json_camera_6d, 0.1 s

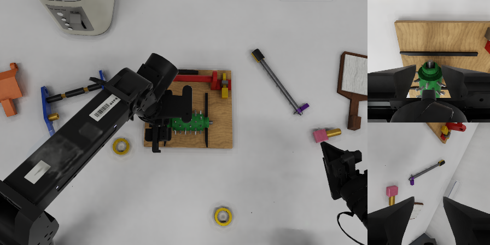R 287 64 594, -20 -60 78, -39 -68 -62, 46. L -43 -1 723, 23 24 94, 1 -97 24, 43. Camera 759, 0 -24 -97
{"right": {"position": [0.287, 0.064, 0.594], "rotation": [-0.899, 0.426, 0.102, -0.392, -0.677, -0.623], "gripper": 0.046}, "left": {"position": [-0.043, -0.001, 0.723], "rotation": [-0.972, 0.043, 0.231, 0.015, -0.970, 0.242], "gripper": 0.043}}

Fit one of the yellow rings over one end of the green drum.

{"right": {"position": [0.287, 0.064, 0.594], "rotation": [-0.898, 0.428, 0.102, -0.393, -0.677, -0.623], "gripper": 0.046}, "left": {"position": [-0.042, -0.002, 0.726], "rotation": [-0.922, 0.073, 0.379, 0.023, -0.970, 0.241], "gripper": 0.044}}
